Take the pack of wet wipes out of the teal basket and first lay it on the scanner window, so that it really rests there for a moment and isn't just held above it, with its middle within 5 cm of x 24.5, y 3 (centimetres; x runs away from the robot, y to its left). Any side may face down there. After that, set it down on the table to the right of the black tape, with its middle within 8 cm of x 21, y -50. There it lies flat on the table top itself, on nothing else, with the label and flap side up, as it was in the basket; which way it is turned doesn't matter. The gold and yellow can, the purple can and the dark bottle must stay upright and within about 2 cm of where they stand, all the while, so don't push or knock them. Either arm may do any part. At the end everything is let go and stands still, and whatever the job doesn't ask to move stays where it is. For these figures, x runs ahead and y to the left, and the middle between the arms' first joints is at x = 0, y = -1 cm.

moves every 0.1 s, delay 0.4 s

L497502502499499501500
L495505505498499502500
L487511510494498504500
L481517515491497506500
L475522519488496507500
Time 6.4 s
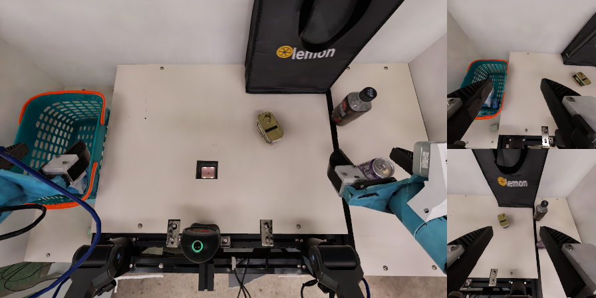C574 R565594275499566575600497503093 L425592279502563578600496501093

L473524520487496507500
L474521517489496507500
L472520515489497508500
L470521515488497508500
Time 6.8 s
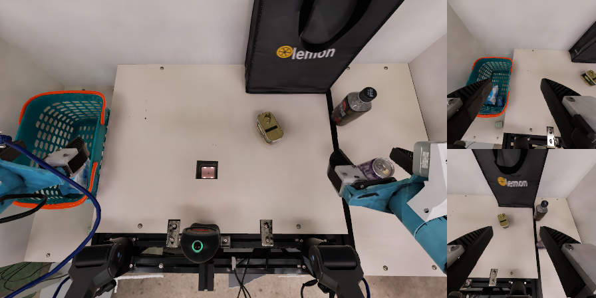C574 R565594275499566575600497503093 L420596282496568573600501504093

L469522515488497508500
L467524513488497507500
L466525511487497507500
L466524511488497507500
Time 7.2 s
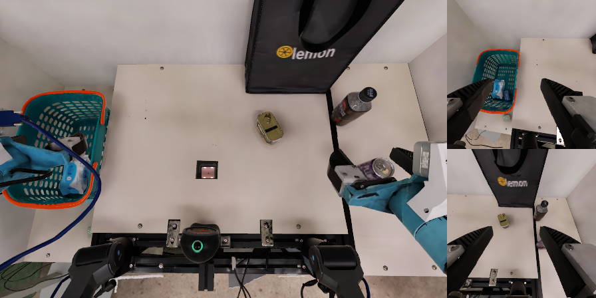C574 R565594275499566575600497503093 L412605287488578562599509507093

L465524509487498506500
L465525507487498506500
L464526506487499505500
L475516504492499504500
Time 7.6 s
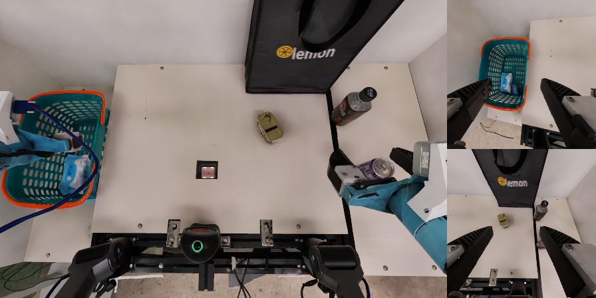C574 R565594275499566575600497503093 L403614290482586548598516508093

L476516502492499503500
L473519501491499503500
L467525500488499503500
L475519500491500503500
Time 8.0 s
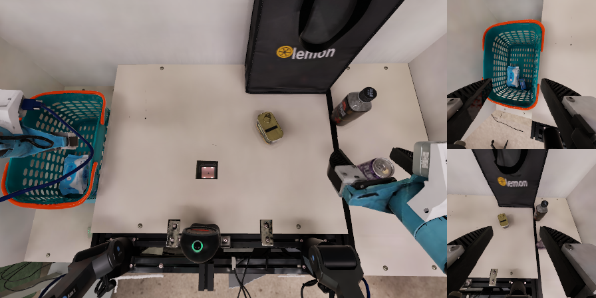C574 R565594275499566575600497503093 L391625292476592531597524506093

L476519499492500503500
L475523497491500502500
L471529495489500502500
L479521497492500501500
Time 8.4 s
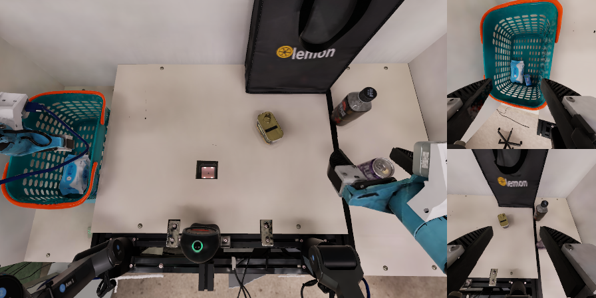C574 R565594275499566575600497503093 L384633291473595519596526504093

L482523497494500501500
L482529496495500501500
L480536494494500501500
L483541493494500501500
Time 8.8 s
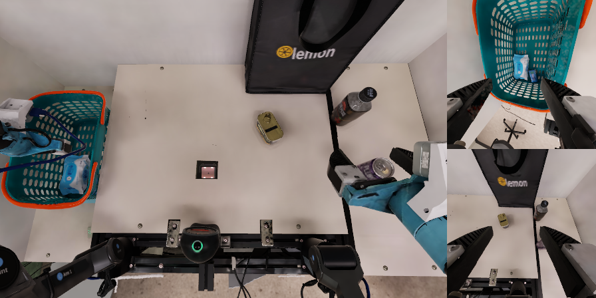C574 R565594275499566575600497503093 L376641290472596508596528500093

L486542494496500500500
L488543496498500500500
L491529498
L492529498
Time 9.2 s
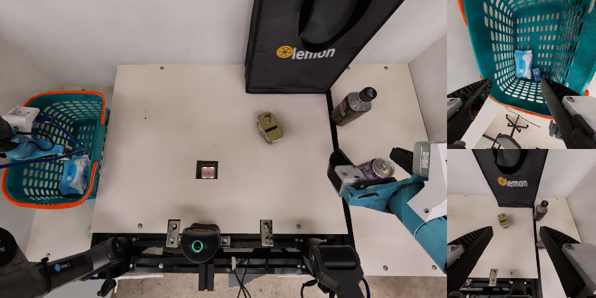C574 R565594275499566575600497503093 L372649288472596503596529499093

L492531498
L493534498
L494527498
L495522498
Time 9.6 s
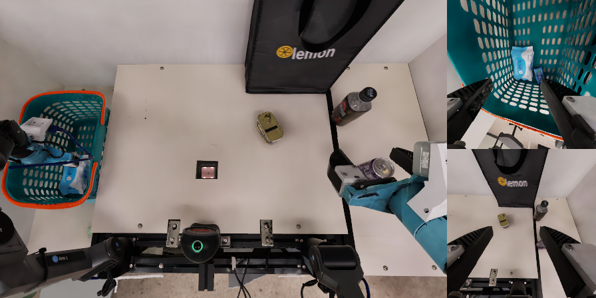C574 R565594275499566575600497503093 L368664286472596499596528496093

L495519499
L496517498
L496515498
L497512498
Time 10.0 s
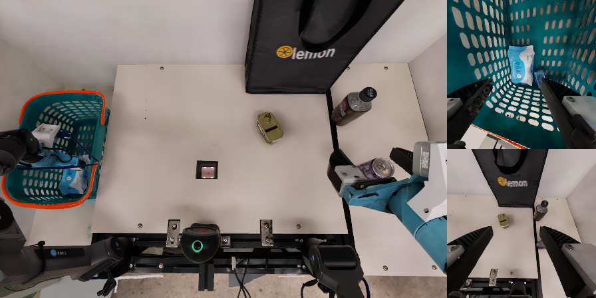C574 R565594275499566575600497503093 L367673285472596499596528496093

L497510498
L497510498
L497510498
L498511498
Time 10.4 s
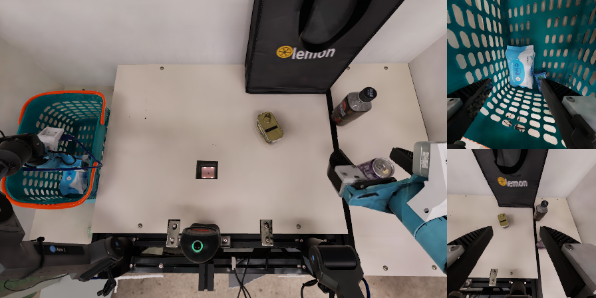C574 R565594275499566575600497503093 L366678285472596499596528496093

L498508498
L499505498
L499503498
L499502498
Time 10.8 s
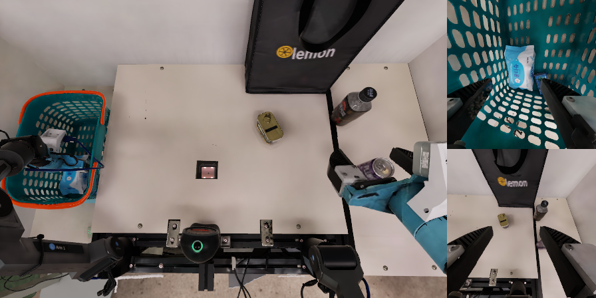C574 R565594275499566575600497503093 L365681285471596499596529496093

L499502498
L499502498
L499502498
hold
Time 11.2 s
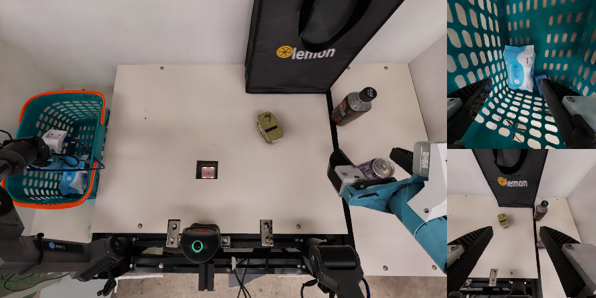C574 R565594275499566575600497503093 L365682285471596499596529496093

hold
hold
hold
L498502502
L495505503499500501500
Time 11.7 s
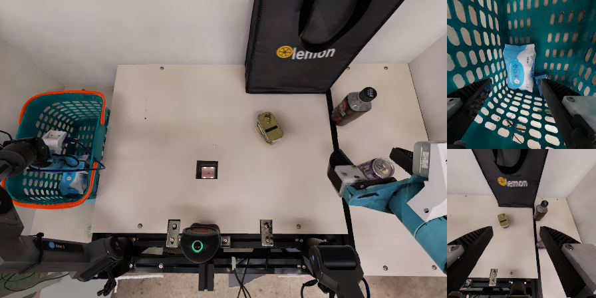C574 R565594275499566575600497503093 L365683285471596499596528497093

L490511507500499502500
L486516511501499503500
L487521512501499503500
L489525511
L494526508
L497524507
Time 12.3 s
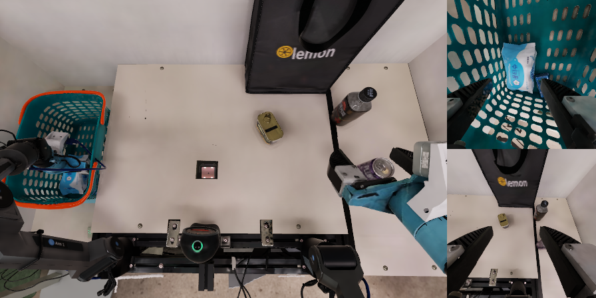C574 R565594275499566575600497503093 L364685284472596497596528497093

L498515506
L500512504
L501512503
L501509502
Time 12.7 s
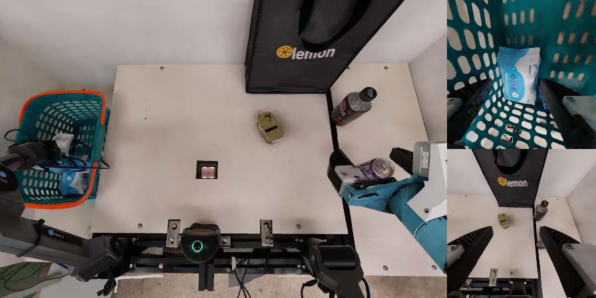C574 R565594275499566575600497503093 L361695286470595497595530498093

L501507502
L501505502
L503503501500501499500
L505501501500501498500
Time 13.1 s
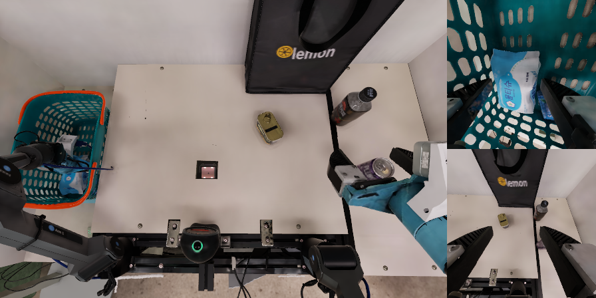C574 R565594275499566575600497503093 L361700287469595497595531499092

L508500501500501496500
L510500501500501494500
L510499501500500494500
L510498500500500495500
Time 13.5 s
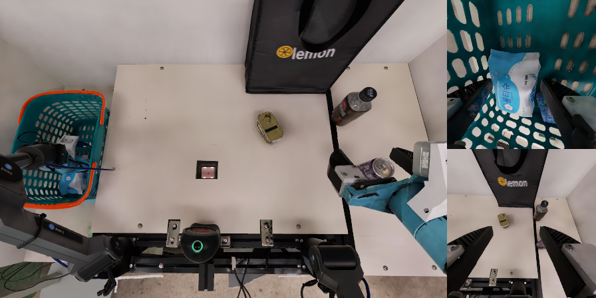C574 R565594275499566575600497503093 L361701287469595498595531499092

L509498500500499495500
L506497500500499497500
L504497500
L502497500
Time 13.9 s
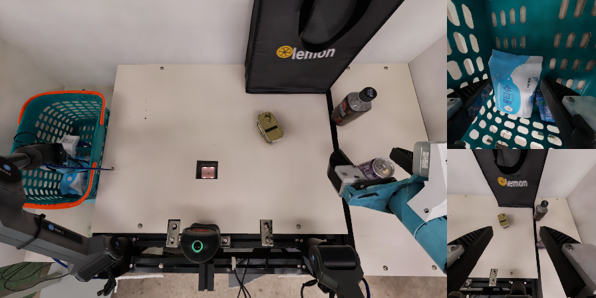C574 R565594275499566575600497503093 L363702287474596499596526497092

L502497500
L502497500
L501497500
L500497499
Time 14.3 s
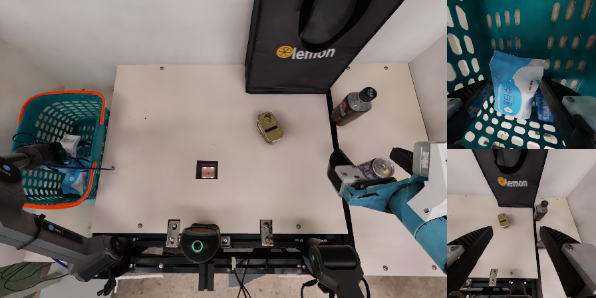C574 R565594275499566575600497503093 L365702288477597499597523498092

L500498500
hold
hold
hold
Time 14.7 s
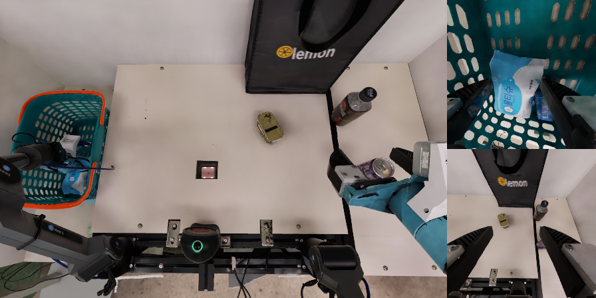C574 R565594275499566575600497503093 L365702288477597499597523498092

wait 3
L500499500500501499500
L500499500500502499500
L500500498500504497500
L500501496500504496500
L500502496500505496500
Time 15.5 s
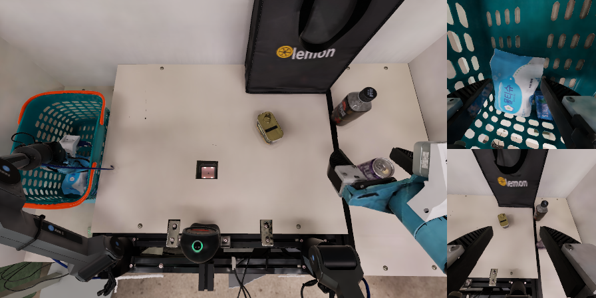C574 R565594275499566575600497503093 L365701287477597498597523499092

L500503496500504496500
L500505497500502497500
L500507497
L500507497
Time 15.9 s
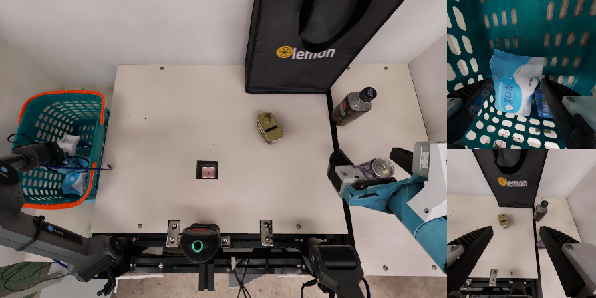C574 R565594275499566575600497503093 L366701287480598499598520494092

L500507497
L501507497500500499465
L501506498500500499465
L501506497499500499474
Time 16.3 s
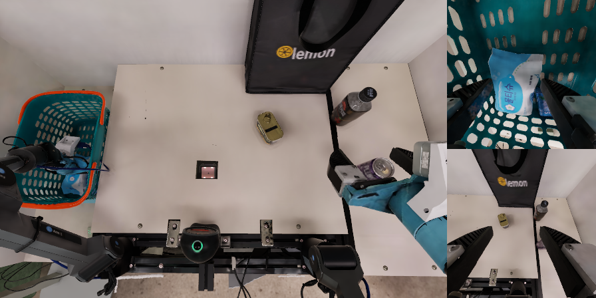C574 R565594275499566575600497503093 L366701287482598500598518491092

L501506497499500499477
L501506497500500499478
L501505498500500499478
L501505498
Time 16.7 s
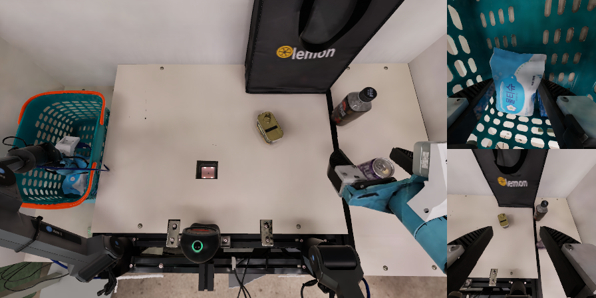C574 R565594275499566575600497503093 L365701286482598500598518491080

L501505498
L501505498
L501505498
L501505498
L501505498
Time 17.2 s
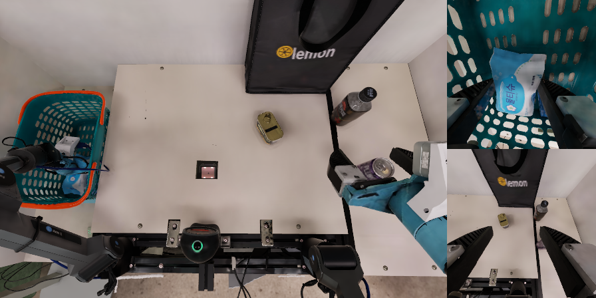C574 R565594275499566575600497503093 L365701286483598500598517491079

L501505498
L501505498
L501505498
L502502498
L503499499
L505489500
L506479501
L509462503
L510447506
L511434509
L511426511
L513422510501503501490
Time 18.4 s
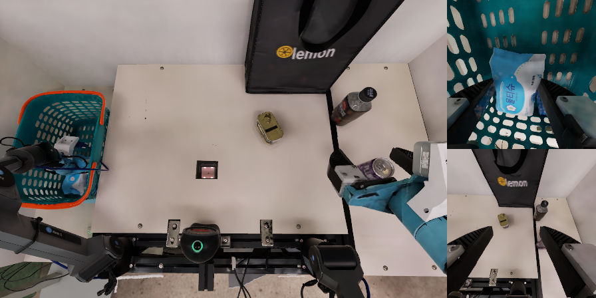C574 R565594275499566575600497503093 L366699286484599500598516492079

L514421508500504501490
L515422505501506502490
L515422504503506503490
L515428503505506504490
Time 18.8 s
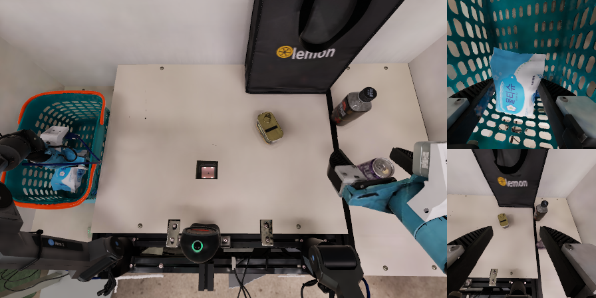C574 R565594275499566575600497503093 L369680289484599499598516492079

L513433502507506505490
L510449501507505505490
L507462502507504505490
L505476502505502504490
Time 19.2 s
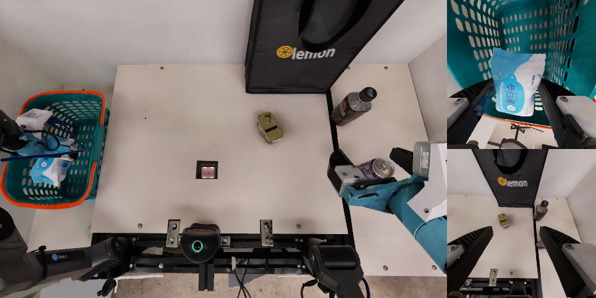C574 R565594275499566575600497503093 L373656291482598502598518488079

L503485501503502503490
L501488501502501502490
L501490501
L501490500
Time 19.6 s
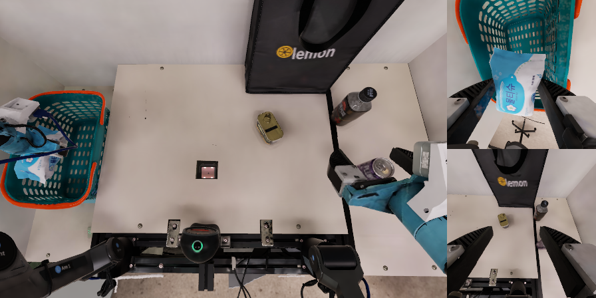C574 R565594275499566575600497503093 L376643291478597508596523484079

L500490501
L500491501
L500494501
L500497500
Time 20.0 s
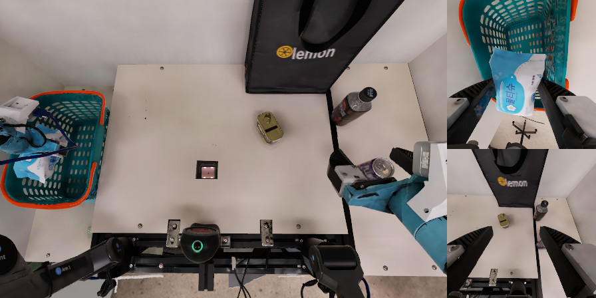C574 R565594275499566575600497503093 L377642292478597509596523484079

hold
hold
hold
R499500501 L504498500500501500490
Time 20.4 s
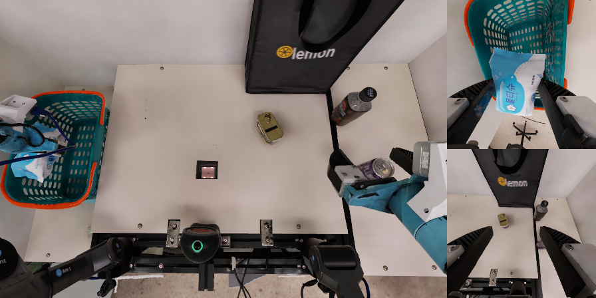C574 R565594275499566575600497503093 L377640292477597511596524484079

L509497501501502501490
R498501502499501502500 L522495502502506501490
R498502504498502503500 L532495502503508501490
R497502505498501504500 L540497502502509501490
R496502506498501504500 L542498503502509500490
R495501506498500503500 L542499503503508500490
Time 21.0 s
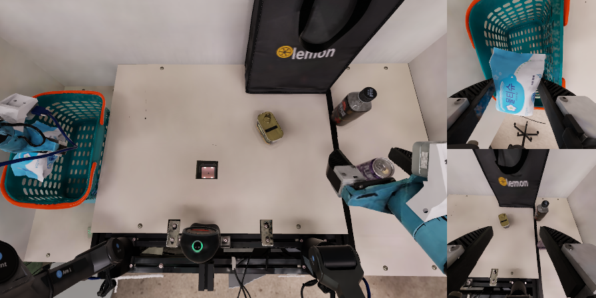C574 R564594275499566575600498504093 L379638292476596512595526482079

R493501507498501504500 L542501501502508500490
R493500507498501504500 L543503500501507500490
R495500507498502504500 L543504501501507499490
R497498506499501503500 L531504500501505499490
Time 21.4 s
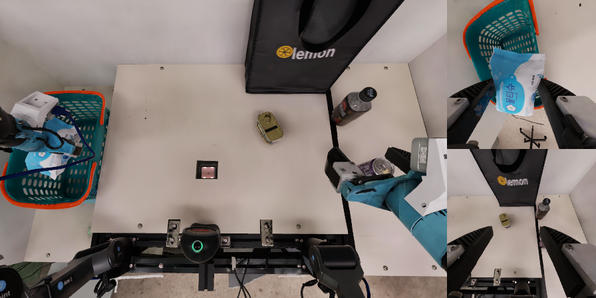C574 R564595276498568574600501501093 L390636293477596517592527473079

R496499506499501503500 L530507498500505499490
R495499506499501503500 L534509497499505499490
R493500507498501505500 L540511497499506499490
R495499506499501504500 L530509497499504499490
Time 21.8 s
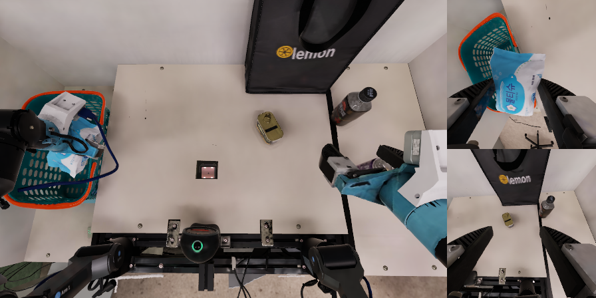C574 R562596278495570572600506501093 L406635294479595523589528463079

R495499506499501503500 L529510496498504500490
R493499506499501504500 L533512496498505500490
R493499507499502505500 L539514495497506500490
R495498506499501503500 L529514495497504500490
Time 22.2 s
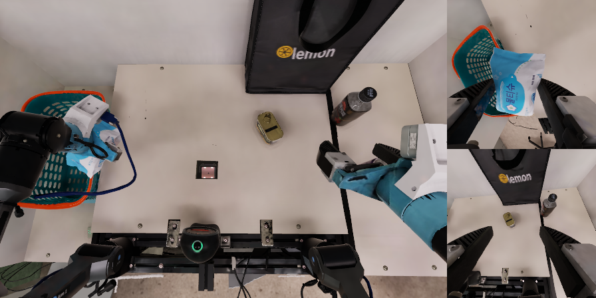C574 R561597279494571570600509499093 L418637294482595524586527457079

R494498506499501503500 L528516495496504500490
R493498507499501503500 L532518494495505501490
R492500507498501504500 L538519494494506501490
R495499506499502503500 L529517495495505500490
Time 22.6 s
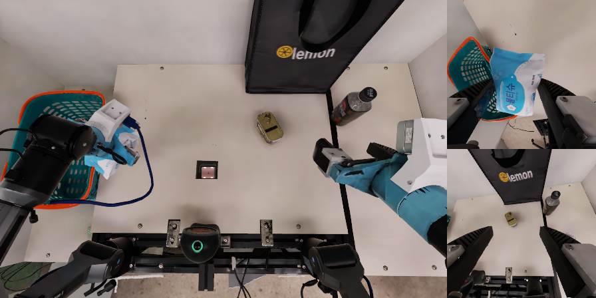C574 R559598280492572569599513497093 L428638293484595525583527451079

R495499506499501503500 L529516495495504500490
R494499506499501503500 L534515496496505500490
R492499507499501503500 L541517495495506500490
R493499506499501503500 L532514496496504499490
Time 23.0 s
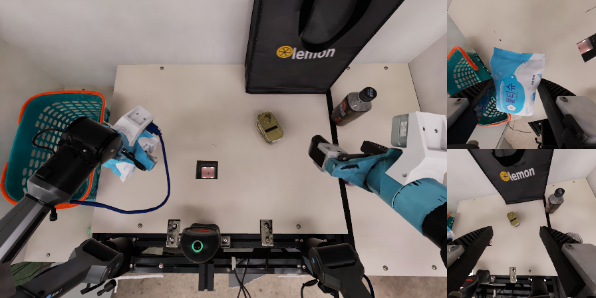C574 R557598282490574567598517496093 L441643291485596523579525444079

R494499506499502503500 L532514496496503499490
R494499507499502503500 L535515496496504499490
R493499507499502503500 L542517495496505500490
R495499506 L533515496496504500490
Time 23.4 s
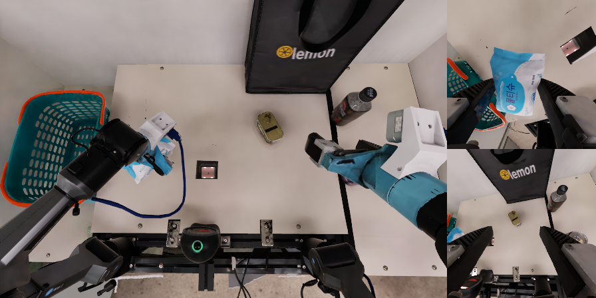C574 R555599283489575565598520494093 L451647290486597520574524437079

R495499506499501503500 L533515496497503499490
R494499507499501503500 L535516495497503499490
R491499508499501504500 L541518494497503500490
R493499506499501503500 L532514496498502499490
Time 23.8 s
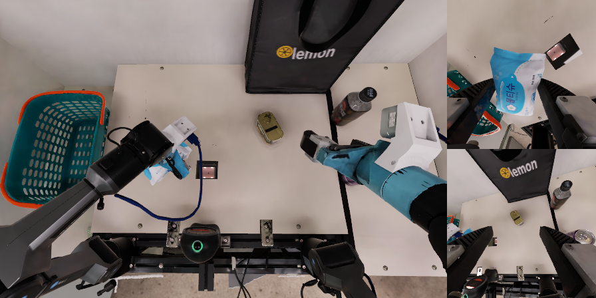C574 R553600284488577563597523491093 L462650288487598517570522432079

R492499506499501503500 L531516496498502499490
R490499506499501504500 L533519496498502500490
R491499506499501504500 L531519496
R491499506499501503500 L529522497498501500490
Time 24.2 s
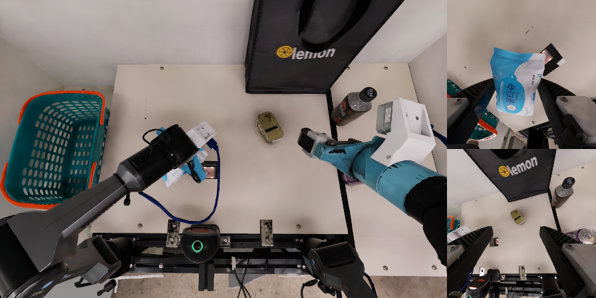C574 R552601285487578562596525489093 L473654287487598516566520428079

R491499506499501503500 L525523497497501500490
R492498506 L520523498
R494498505500501502500 L514521498498500501490
R496497504 L509516498
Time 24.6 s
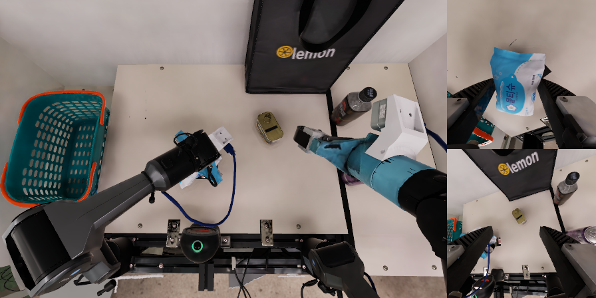C574 R551602286486579560595527487093 L482658286487598515564520426079

R498497504 L506513499
R499496504 L503509500
R498496503 L502509499
R498496503 L502509499499499500514
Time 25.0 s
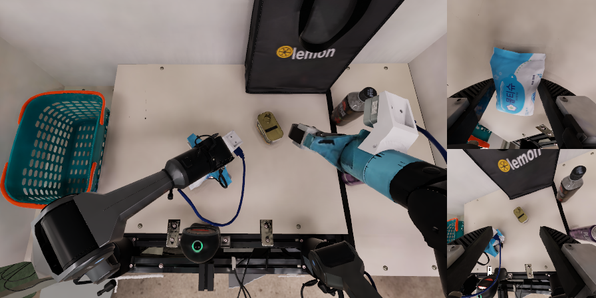C574 R548603287485580558594529484093 L488665285486598513563519424079

R499497503 L502508499499499500514
R500498502 L502508499499499500510
L501508499
L501507499
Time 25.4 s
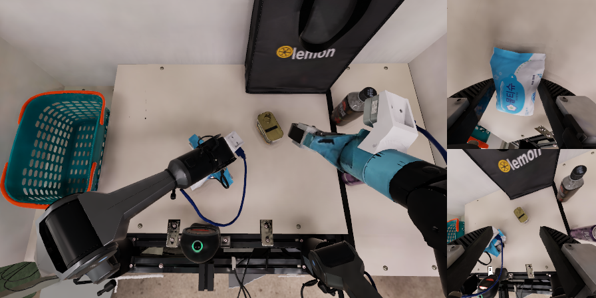C574 R548603288484580558594530484093 L489665285486598513563519425080

L500504499
L500503498
L499502499
hold
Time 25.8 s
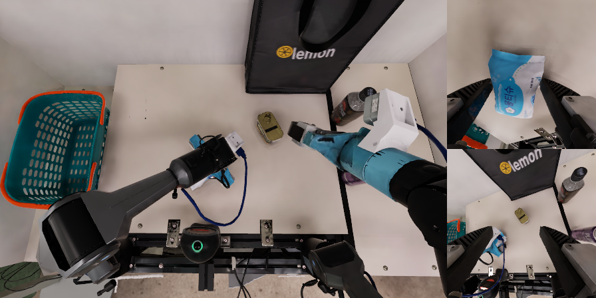C574 R548602288484580558594530485093 L489666286486598513563519425091

L499496499
L499491499500500499500
R497502501499501501500 L495479501502499498500
R494503502498501502500 L492467503504499496500
R488506504495503504500 L482462506505496495500
R484508506494504506500 L472463508505495496500
R484509505494504506500 L468471508504494497500
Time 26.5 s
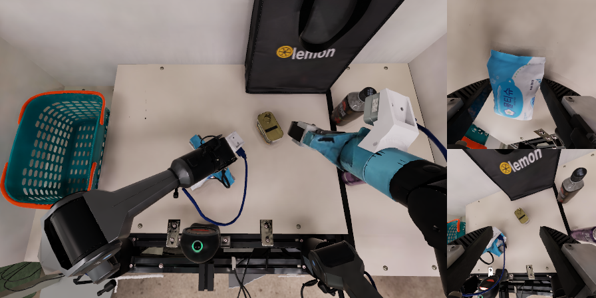C574 R548602288484579559594530485093 L490667286486598513563519425091

R481511505493506506500 L462477508503493499500
R476512505492506507500 L458480508503493500500
R473514506490507508500 L454481509503492501500
R481511504493506506500 L464485507503494501500
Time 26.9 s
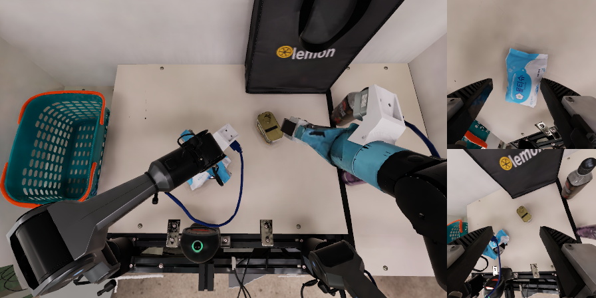C574 R544604290483582555592533480093 L487656288493598519568518429091

R479512503492506505500 L463486505503494501500
R474514502491507506500 L459485503503493501500
R470517502490508507500 L454484502503492501500
R479513501492507505500 L463487502503494501500
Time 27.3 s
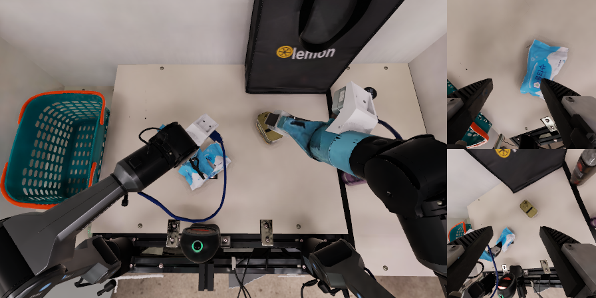C574 R537608292480585548588537471093 L475650291493598521575519437091

R477514500492507504500 L463488499503494501500
R473515498491508504500 L459488497503493502500
R469519497489509505500 L454486496504492501500
R477515498492507504500 L463489497503494502500
